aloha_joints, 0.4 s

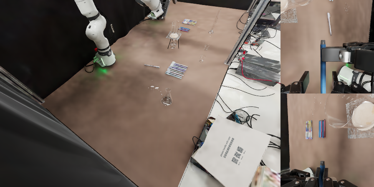R joints 27 -8 26 -137 79 150 -13, 315 -16 308, -1 75 -66, 1 -66 -75, 8. L joints -65 -7 3 -139 -77 158 6, 273 -1 302, -1 -74 -67, 2 -67 74, 44. Camera 886 -1148 840, -38 45 -81, 82 56 -8
[-1.135, -0.129, 0.059, -2.429, -1.347, 2.762, 0.107, 0.50, 0.468, -0.132, 0.455, -2.389, 1.373, 2.627, -0.230, 0.09]

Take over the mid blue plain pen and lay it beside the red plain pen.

[-1.139, -0.113, 0.054, -2.412, -1.399, 2.794, 0.155, 0.50, 0.472, -0.128, 0.447, -2.388, 1.370, 2.626, -0.233, 0.00]
